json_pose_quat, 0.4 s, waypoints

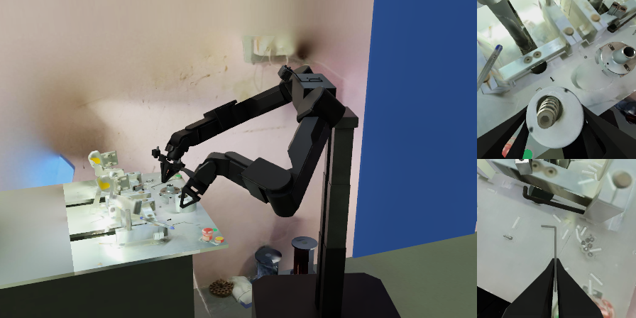R 668 -95 15, 39 33 -86, 65 -76 0, 3. L 564 238 76, 55 -12 -82, -22 -98 0, 68. Base. Camera 462 1855 812, -4 -94 -34, -100 5 0
{"right": {"position": [0.668, -0.095, 0.015], "rotation": [0.093, -0.904, -0.334, -0.249], "gripper": 0.003}, "left": {"position": [0.564, 0.238, 0.076], "rotation": [0.032, 0.949, -0.106, 0.296], "gripper": 0.068}, "base": [0.000, 0.000, 0.000]}

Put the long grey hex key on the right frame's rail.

{"right": {"position": [0.703, -0.099, 0.073], "rotation": [0.071, -0.928, -0.251, -0.267], "gripper": 0.000}, "left": {"position": [0.564, 0.238, 0.075], "gripper": 0.056}, "base": [0.000, 0.000, -0.001]}
